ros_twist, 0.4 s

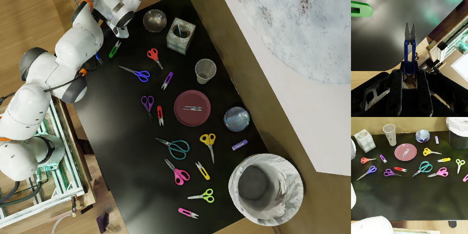R 371 382 125, -78 -16 -61, -33 -72 61, 21. Camera 559 -240 1414, 4 12 -99, 93 -37 -1

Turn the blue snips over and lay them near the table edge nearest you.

twist: {linear: {x: -0.174, y: 0.016, z: -0.022}, angular: {x: 1.15, y: 0.81, z: 0.25}}
gripper: {position: 0.000}
